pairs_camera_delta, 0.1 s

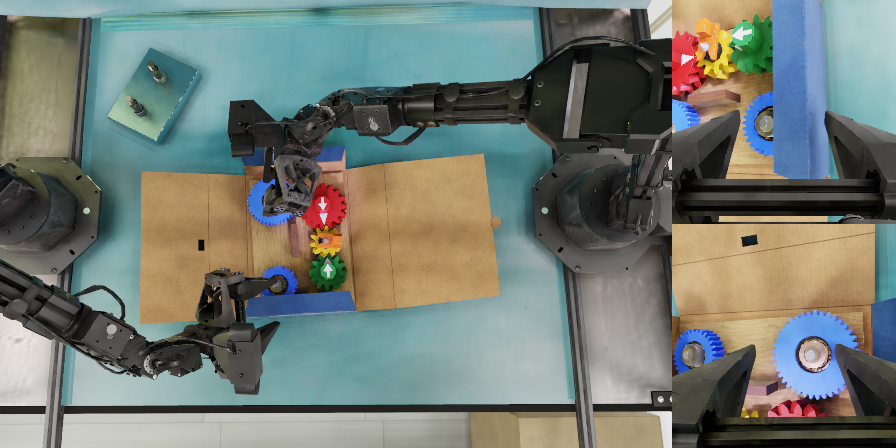R -106 -49 764, -52 47 71, -7 -86 51, 60. L -103 125 736, 63 -19 75, 4 98 21, 64. Camera 823, 0 -18 -98

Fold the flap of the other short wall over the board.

R: position x=+0 y=-3 z=-19 rotation rx=-1.0 ry=-0.3 rz=+0.7 grip=+1 | L: position x=+2 y=-4 z=+0 rotation rx=+0.0 ry=-0.1 rz=-0.6
